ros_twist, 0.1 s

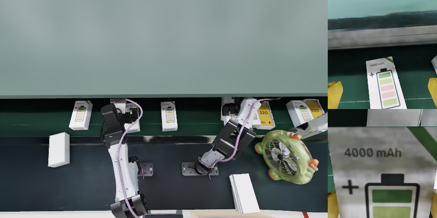R 285 -385 130, 21 -7 -97, -5 -100 7, 90. L 272 221 223, 83 -1 -55, -2 -100 -1, 94. Camera -104 23 944, 46 -1 -89, -1 -100 0

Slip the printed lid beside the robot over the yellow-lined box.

right_twist: {linear: {x: 0.067, y: 0.005, z: -0.005}, angular: {x: -0.04, y: 0.00, z: -0.15}}
right_gripper: {position: 0.080}
left_twist: {linear: {x: 0.000, y: 0.000, z: 0.000}, angular: {x: 0.00, y: 0.00, z: 0.00}}
left_gripper: {position: 0.094}
